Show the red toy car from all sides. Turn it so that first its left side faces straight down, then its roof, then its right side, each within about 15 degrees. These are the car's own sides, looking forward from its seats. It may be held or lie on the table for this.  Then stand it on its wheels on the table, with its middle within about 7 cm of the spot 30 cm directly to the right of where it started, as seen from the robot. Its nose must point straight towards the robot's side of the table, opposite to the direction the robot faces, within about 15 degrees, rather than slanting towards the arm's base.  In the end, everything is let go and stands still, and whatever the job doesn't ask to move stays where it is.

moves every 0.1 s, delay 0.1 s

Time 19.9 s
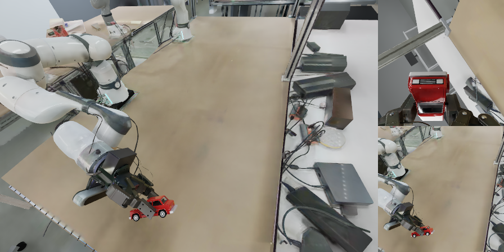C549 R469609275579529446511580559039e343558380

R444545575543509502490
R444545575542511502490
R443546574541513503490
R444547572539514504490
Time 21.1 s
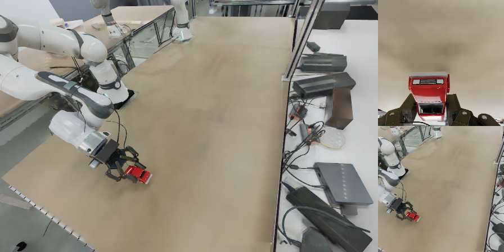C549 R434651316567568469540503592039e326538393

R497518511504501501490
R500513508
R500510505
R500506502
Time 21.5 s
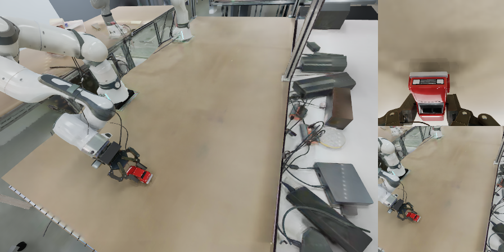C549 R433657319565570471540500592039e327539392

R500502501
hold
hold
hold
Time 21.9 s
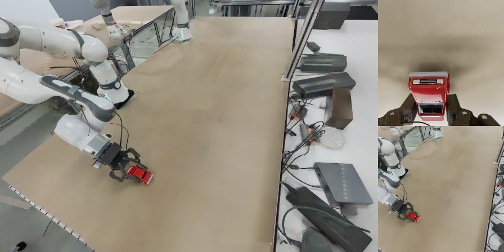C549 R433658319565570471541500591039e327540392

hold
hold
hold
R501500502500501500526
R501500502500501500526
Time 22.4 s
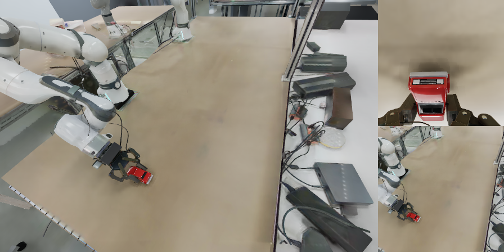C549 R433658319565570471541500591039e327540392

R500500502500500500526
R500500503501500500523
R499501503501500500514
R498501503501500500505
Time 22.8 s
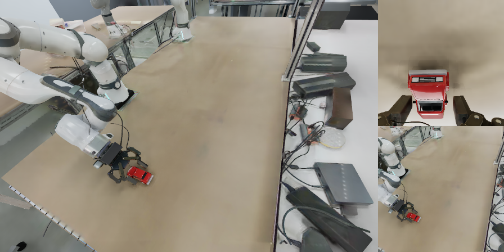C549 R433658318565570470542500591062e327540391

R498501503
R498500503
R499500502
hold
hold
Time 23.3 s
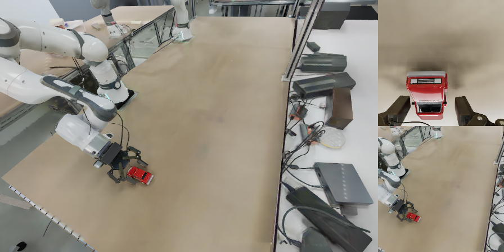C549 R433658319565570470542499591064e327540392

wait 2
R493488504
R487477506
R475454512
R462437518
R459437521500499503500
